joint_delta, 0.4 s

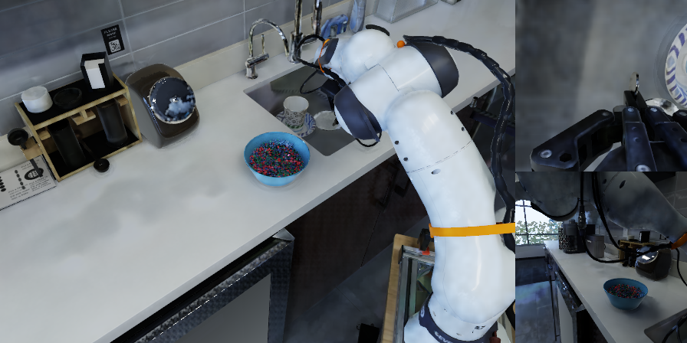R joints -33 51 -39 -89 52 129 17, 334 -638 120, 18 -3 -98, 92 -36 18, 4. Camera 257 466 1022, 21 -65 -73, -95 -31 0

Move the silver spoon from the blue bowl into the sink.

R469574532552544555506497
